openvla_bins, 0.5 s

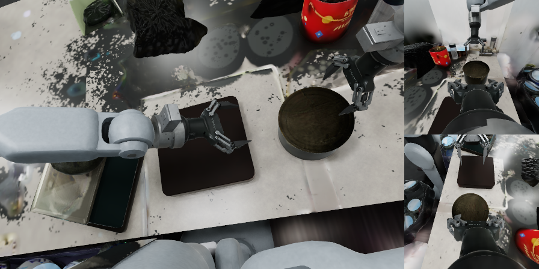R 331 -96 662, -14 37 92, -22 -92 34, 102. L 113 -31 674, 90 -11 42, 27 90 -35, 102. Camera 867, -24 -30 -92

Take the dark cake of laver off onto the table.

86 136 136 129 124 134 255 87 134 136 127 119 129 255
